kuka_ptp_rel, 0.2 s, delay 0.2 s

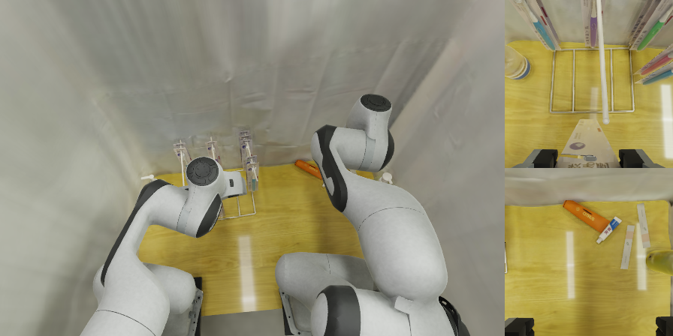R joints -7 -36 -11 -152 -8 116 31, 329 -348 347, -2 0 -100, 3 -100 0, 78. L joints -12 -55 -28 -168 -17 125 18, 254 63 317, 20 4 -98, 10 -99 -2, 41. Camera -91 -42 1126, 48 -2 -88, -5 -100 -1

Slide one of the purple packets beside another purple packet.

L: PTP_REL {A1 0.37, A2 0.32, A3 0.14, A4 0.10, A5 0.24, A6 0.41, A7 0.30}
L: GRIP(36.3)
